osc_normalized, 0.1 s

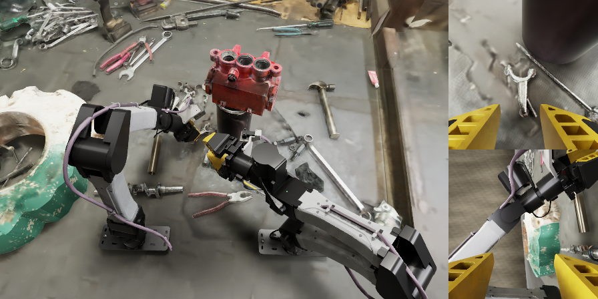R 190 14 231, 55 82 -15, -10 -11 -99, 57. L 374 89 56, 36 -55 -76, -84 -55 0, 37. Camera -183 -32 854, 51 1 -86, 3 -100 0

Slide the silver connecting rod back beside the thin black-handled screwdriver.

[0.000, 0.000, 0.000, 0.000, 0.000, 0.000, -0.24, 0.000, 0.000, 0.000, 0.000, 0.000, 0.000, 0.24]
